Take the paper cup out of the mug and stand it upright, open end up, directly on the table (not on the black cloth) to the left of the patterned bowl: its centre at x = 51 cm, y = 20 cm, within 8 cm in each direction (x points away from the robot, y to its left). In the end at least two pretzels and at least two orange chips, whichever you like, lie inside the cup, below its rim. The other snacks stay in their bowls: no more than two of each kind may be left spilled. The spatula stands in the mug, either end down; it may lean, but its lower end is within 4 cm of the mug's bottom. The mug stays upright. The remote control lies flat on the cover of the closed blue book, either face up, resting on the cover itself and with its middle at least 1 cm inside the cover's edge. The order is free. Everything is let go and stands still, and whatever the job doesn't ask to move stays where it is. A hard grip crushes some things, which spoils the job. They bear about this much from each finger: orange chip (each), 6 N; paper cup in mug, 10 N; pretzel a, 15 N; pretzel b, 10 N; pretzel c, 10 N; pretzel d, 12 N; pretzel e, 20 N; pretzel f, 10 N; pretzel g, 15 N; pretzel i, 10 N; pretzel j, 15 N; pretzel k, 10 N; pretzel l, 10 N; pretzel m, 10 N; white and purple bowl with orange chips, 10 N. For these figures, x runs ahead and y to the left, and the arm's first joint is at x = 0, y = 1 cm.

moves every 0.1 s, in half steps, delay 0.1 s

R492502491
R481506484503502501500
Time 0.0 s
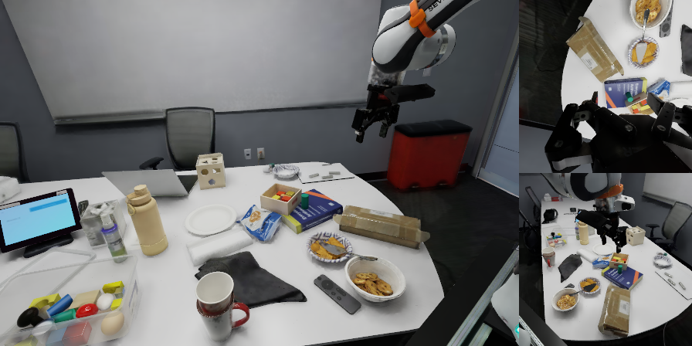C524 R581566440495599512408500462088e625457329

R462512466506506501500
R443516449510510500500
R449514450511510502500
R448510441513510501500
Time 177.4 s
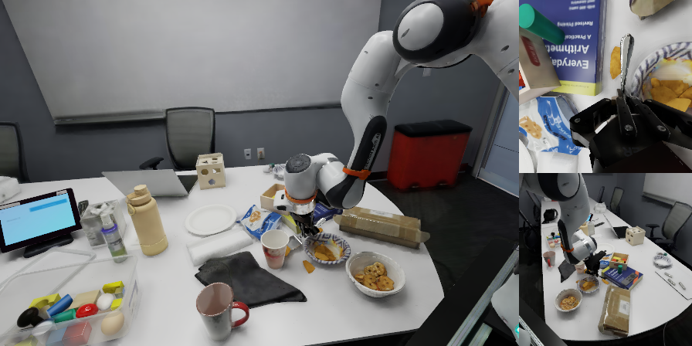C524 R530649436512594531552520417007e585495388

R484512511487500502493
R484514511487500502493
R481514511487500502493
R479516512488500503493
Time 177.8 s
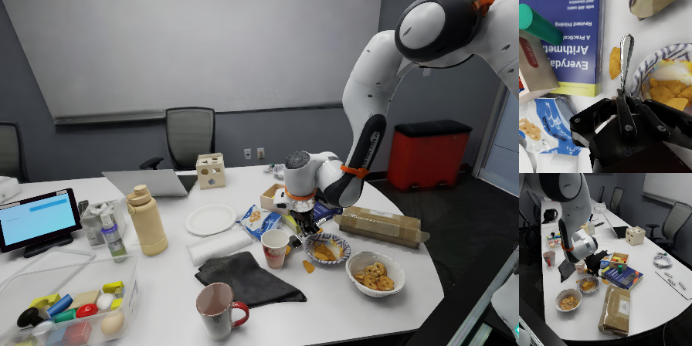C524 R531649436513595527551517416007e586496389

R479516512488500503493
R480514514487500506493
R480514514487500506493
R480514516487500506493
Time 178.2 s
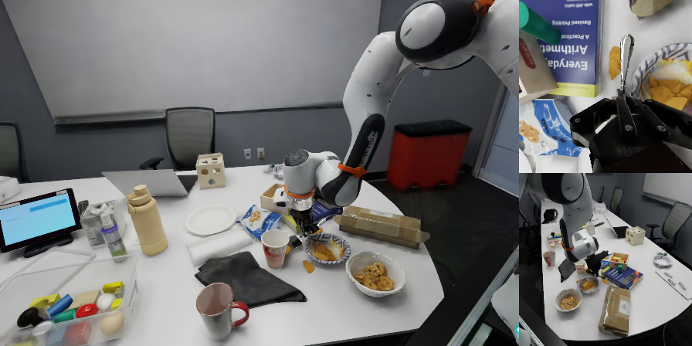C524 R531649436513596524551515415007e588496390

R480514516487500506493
R478512517488500508493
R478512517488500508493
R478512517487500509493
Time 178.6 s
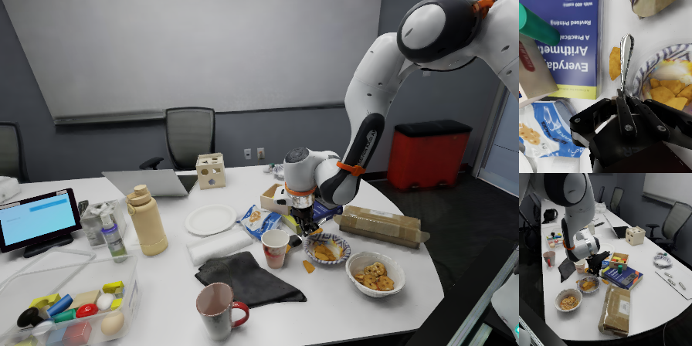C524 R531649437512597521550513414007e589497392

R477512516487500509493
R478512517487500509493
R478512517488500508493
R478512517488500508493
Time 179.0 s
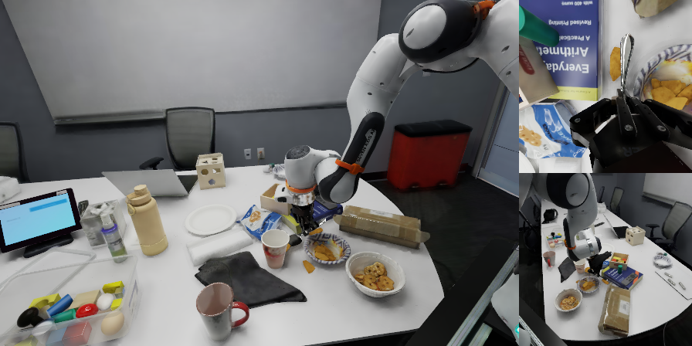C524 R531649438510598517549510413007e591498393

R477512516488500508493
R479512515490500507493
R479510515493500507493
R479510515493500507493
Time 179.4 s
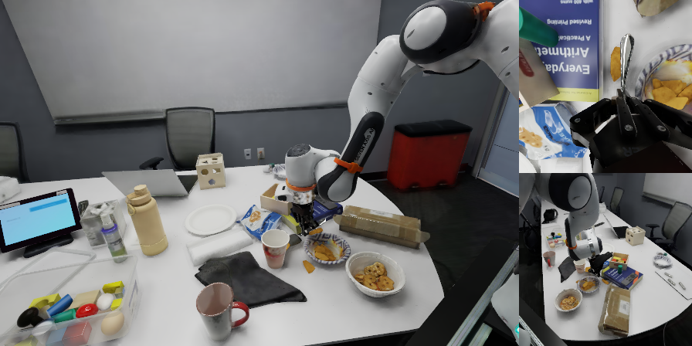C524 R531650438509598515548509413007e592498394

R477510513493498507493
R477508513495498506493
R477508513495498506493
R477508513495500506493
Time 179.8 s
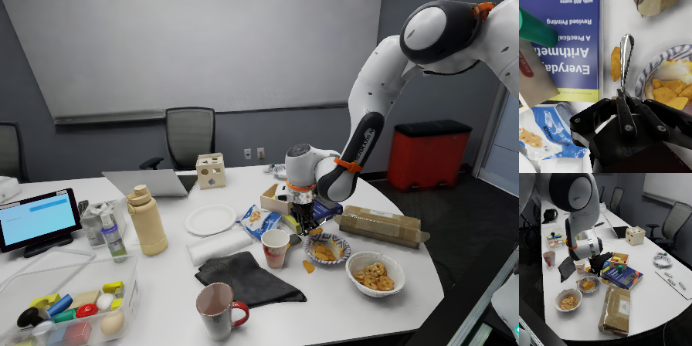C524 R531650438509598515549509413007e593499394

R477508513495500506493
R477510513495500506493
R479510512495500506493
R479510512495500506493
R480508514495500506493
R479508515495500506493
R479508515495500506493
R479508515495500506493
R479508512495500506493
R479508512495500506493
R484510511495498506493
R485508510495498503493
R487508509
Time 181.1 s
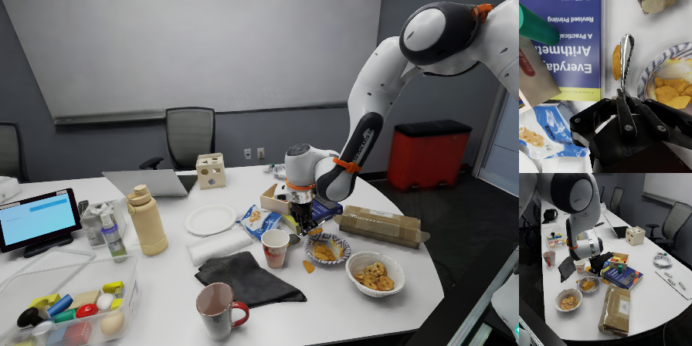C524 R530650439508599514548508413007e593499395

R486506507
R486506507
R487506509
R488506508
R488506508
R488506508
R488504508
R488504508
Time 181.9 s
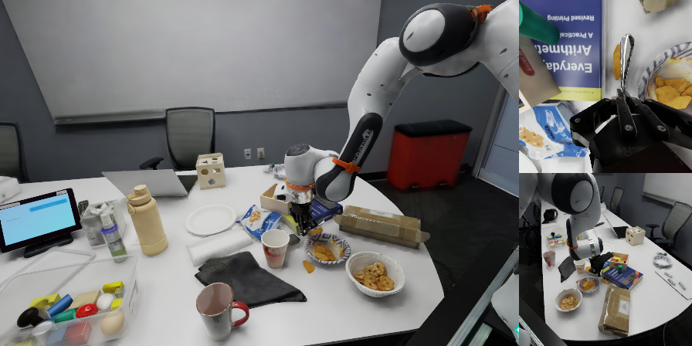C524 R529650439508599514549508413007e593500395

R491502508
R493500507
R494498509
R495494511
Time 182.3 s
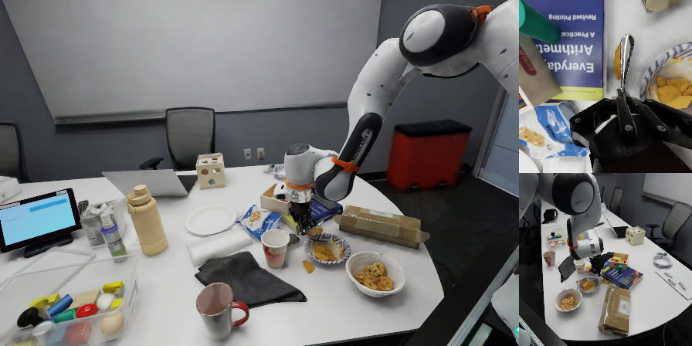C524 R529650440508599513549508413007e593500396

R496490512
R497484514
R500480514
R500474514498500504493
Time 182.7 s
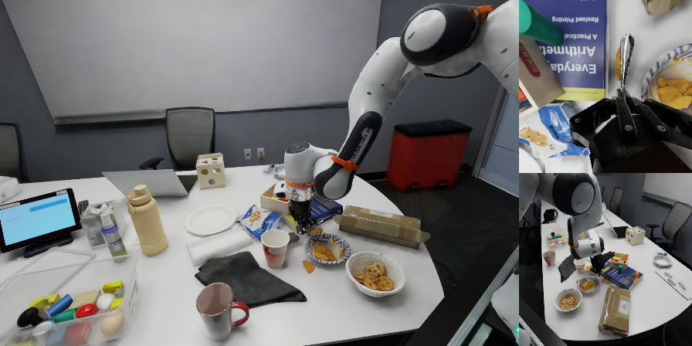C524 R529649441507599513549508413007e594500396

R501468516
R503462515
R506458515
R505454514
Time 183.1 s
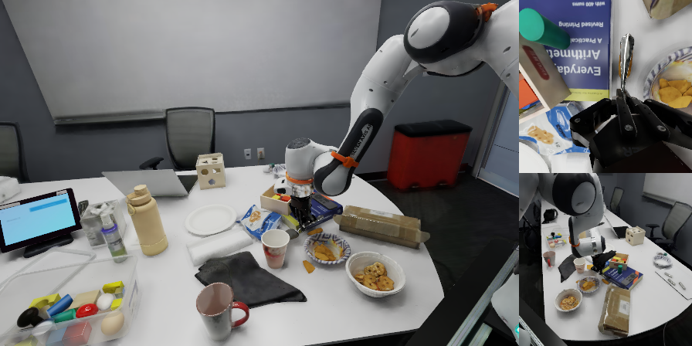C524 R529646443506599512548508413007e596499396

R505452511
R506450508500496500493
R507450507
R509450506
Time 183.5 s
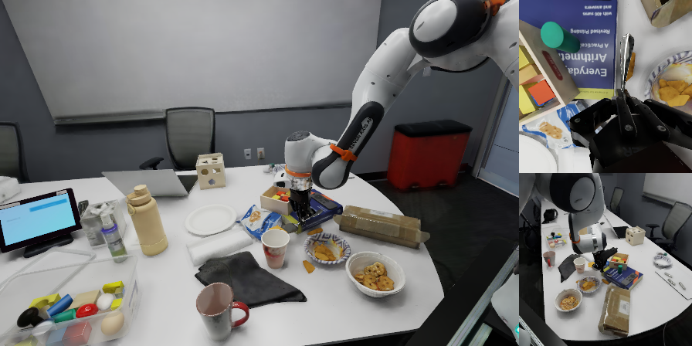C524 R529641445506599512549508413007e598496395

R511450502
R512448499498496501493
R511448495
R512448492
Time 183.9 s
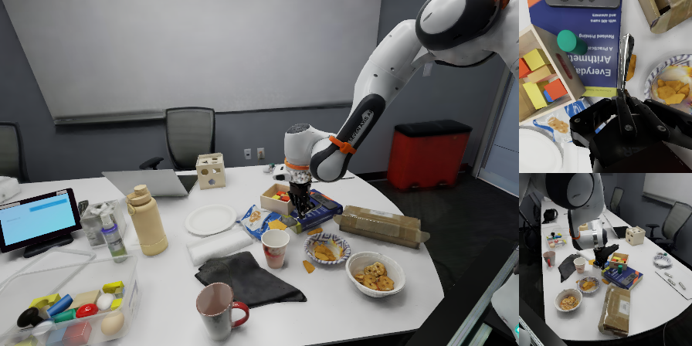C524 R528635447505599512549508413007e600493394

R512450489
R511452485499496498493
R511456480
R510460476500494500493
